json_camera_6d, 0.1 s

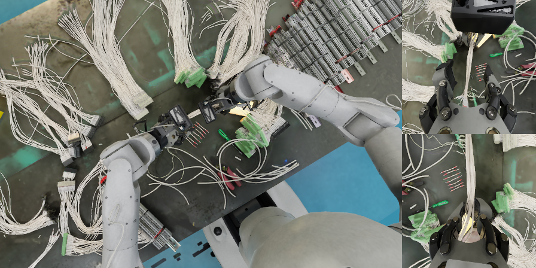R 33 -97 775, -56 23 80, -44 -90 -5, 19. L -50 -44 697, 58 -48 65, 57 82 10, 61. Camera 921, 0 -9 -100
{"right": {"position": [0.033, -0.097, 0.775], "rotation": [-0.706, 0.380, -0.597, -0.439, -0.897, -0.051], "gripper": 0.019}, "left": {"position": [-0.050, -0.044, 0.697], "rotation": [0.583, -0.313, -0.750, 0.568, 0.817, 0.101], "gripper": 0.061}}

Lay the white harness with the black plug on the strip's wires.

{"right": {"position": [0.032, -0.100, 0.773], "rotation": [-0.706, 0.379, -0.599, -0.433, -0.899, -0.059], "gripper": 0.000}, "left": {"position": [-0.051, -0.044, 0.697], "rotation": [0.583, -0.313, -0.750, 0.568, 0.817, 0.101], "gripper": 0.060}}
